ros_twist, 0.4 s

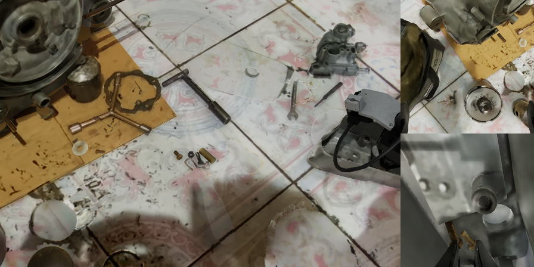R 348 -374 41, -2 0 -100, 79 -61 -1, 15. L 275 316 299, 44 -4 -90, -2 -100 3, 98. Camera -9 -5 714, 51 -8 -85, -4 -100 7

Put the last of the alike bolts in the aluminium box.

right_twist: {linear: {x: 0.025, y: 0.021, z: 0.117}, angular: {x: -0.01, y: -0.09, z: -0.03}}
right_gripper: {position: 0.014}
left_twist: {linear: {x: 0.000, y: 0.000, z: 0.000}, angular: {x: 0.00, y: 0.00, z: 0.00}}
left_gripper: {position: 0.098}
